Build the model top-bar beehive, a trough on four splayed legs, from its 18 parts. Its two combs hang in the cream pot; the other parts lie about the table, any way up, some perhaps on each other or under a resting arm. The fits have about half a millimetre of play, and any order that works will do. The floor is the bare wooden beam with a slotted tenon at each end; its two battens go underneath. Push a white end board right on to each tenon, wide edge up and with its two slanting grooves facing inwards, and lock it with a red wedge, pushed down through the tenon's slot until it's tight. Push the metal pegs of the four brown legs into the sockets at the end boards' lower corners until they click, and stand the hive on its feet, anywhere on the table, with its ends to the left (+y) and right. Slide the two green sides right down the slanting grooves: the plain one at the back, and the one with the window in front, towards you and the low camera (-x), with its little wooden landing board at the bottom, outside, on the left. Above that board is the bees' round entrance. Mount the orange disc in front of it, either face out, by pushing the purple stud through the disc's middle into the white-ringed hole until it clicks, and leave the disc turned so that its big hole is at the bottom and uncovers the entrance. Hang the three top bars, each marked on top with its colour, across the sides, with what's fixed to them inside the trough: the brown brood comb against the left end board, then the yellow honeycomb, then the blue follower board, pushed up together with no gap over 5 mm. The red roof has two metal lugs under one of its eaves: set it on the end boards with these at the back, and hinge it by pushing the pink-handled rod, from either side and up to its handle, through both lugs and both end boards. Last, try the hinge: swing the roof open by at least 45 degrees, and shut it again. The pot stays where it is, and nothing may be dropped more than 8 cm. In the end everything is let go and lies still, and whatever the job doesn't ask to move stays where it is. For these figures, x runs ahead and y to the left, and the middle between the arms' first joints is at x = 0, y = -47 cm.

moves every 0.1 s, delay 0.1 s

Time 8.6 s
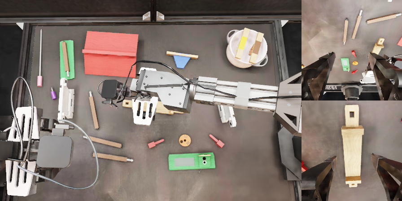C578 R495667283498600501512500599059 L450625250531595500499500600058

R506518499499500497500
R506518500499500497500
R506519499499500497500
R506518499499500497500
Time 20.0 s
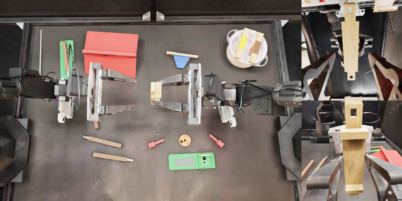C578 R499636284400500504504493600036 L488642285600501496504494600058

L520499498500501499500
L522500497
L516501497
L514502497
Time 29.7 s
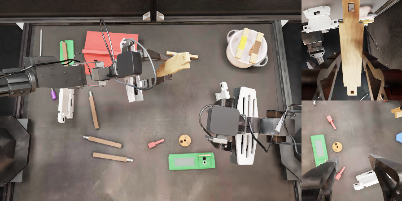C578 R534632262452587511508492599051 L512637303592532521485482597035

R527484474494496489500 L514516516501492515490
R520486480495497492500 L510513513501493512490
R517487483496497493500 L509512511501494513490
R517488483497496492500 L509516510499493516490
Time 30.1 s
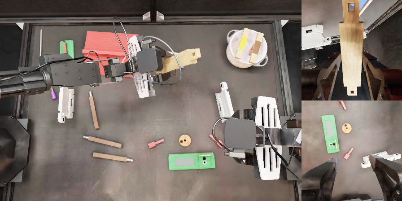C578 R543629255462593504505497600051 L514645308583548529480478595035

R517488483497496493500 L508518508498493519490
R515489485497496494500 L507519504498494520490
R507492491498497497500 L504517499497495521490
R500494495 L501515495496496521490
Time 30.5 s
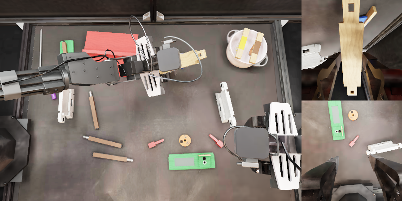C578 R550626251470595500501500600051 L515654310565568533478475594035

R496495497 L499512489495497520490
R496495498 L498511485494497520490
R496496497 L497509480493499520490
R496496498 L496506476492501520490
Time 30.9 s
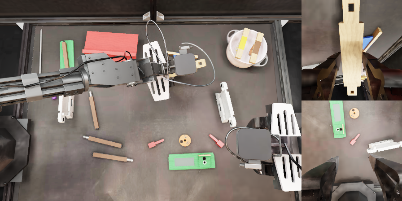C578 R550626251470595500501500600051 L513662305543586529481478596035

R496497498 L494504473491502519490
R498499499 L493501470491503518490
L492498467490504518490
L492495467490505517490
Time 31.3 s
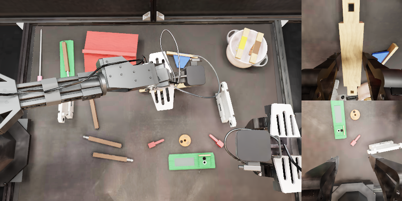C578 R549625250470595500500500600051 L509666295521596516489486598035

L496492478493504511490
L496491480494504508490
L496490482494504508490
L497491483495503507490
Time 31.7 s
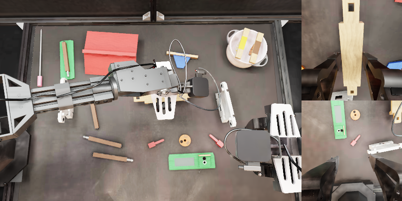C578 R549625250470595500500500600051 L506666288506600506495494600035

L499494486496503505490
L500497488497503503490
L501497491498503502490
L501496494
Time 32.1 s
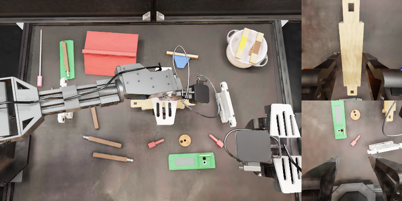C578 R549625250470595500500500600051 L505667283500600501498499600035

L503496497
L504497498
L504500499
L504500498
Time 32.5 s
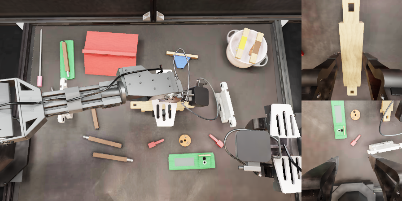C578 R549625250470595500500500600051 L505669283499600501498499600035

L503499499
L501497499
L501496498
L501495498
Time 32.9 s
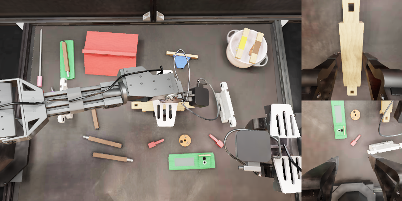C578 R549625250470595500500500600051 L505670283500600501498499600035

L501493499
L501495499
L501495499
L502494499
L501494499
L500495499
L501496501
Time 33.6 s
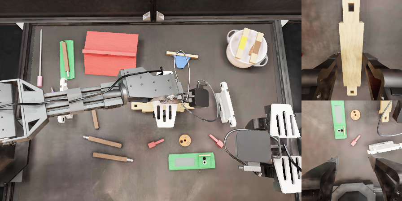C578 R549625250470595500500500600051 L505670282499600501499499600035

L501496501
L501496500
L501496501
L502495501
L501496501
L501498500
hold
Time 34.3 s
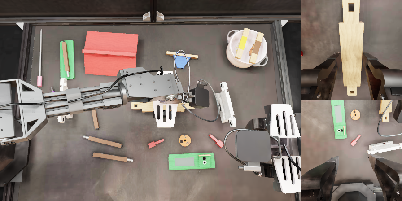C578 R549625250470595500500500600051 L505669282500600501499499600035

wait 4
L500503501
L500506500
L500507500
L498510499
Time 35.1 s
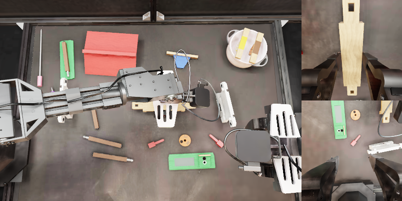C578 R549625250470595500500500600051 L506669282501600502499498600035

L498512499
L497512499
L497514499
L496517499
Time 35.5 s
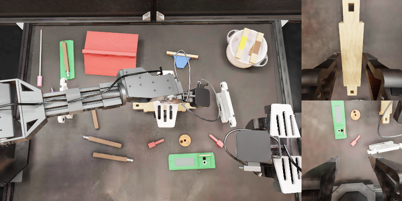C578 R549625250470595500500500600051 L506670283502600502499498600035

L496517499499500503490
L495519499499500503490
L495521498499500503490
L495521499499499503490
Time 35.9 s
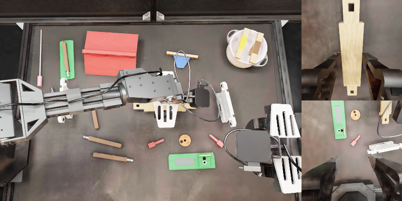C578 R549625250470595500500500600051 L507671283503600502499498600035

L495519499499500504490
L500500500500500500490
L500500500
L499502501
